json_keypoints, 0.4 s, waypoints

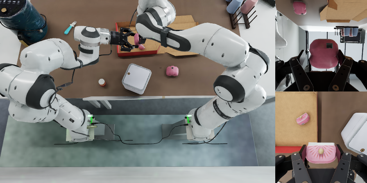R 418 -2 245, -2 13 -99, -100 -8 1, 63. L 411 12 226, 5 -95 -30, 100 5 -2, 77. Camera -156 16 1131, 27 0 -96, -1 -100 0
{"right": {"points": [420.4, -17.2, 363.9, 460.1, 1.4, 244.6, 376.9, -5.6, 245.1]}, "left": {"points": [405.4, 126.8, 262.1, 459.2, 15.0, 225.4, 362.6, 9.8, 227.0]}}

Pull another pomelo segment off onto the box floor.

{"right": {"points": [418.3, -20.4, 367.6, 438.4, -2.5, 248.7, 395.3, -6.0, 248.7]}, "left": {"points": [407.2, 124.5, 253.9, 441.5, 11.4, 218.8, 385.1, 8.3, 219.3]}}
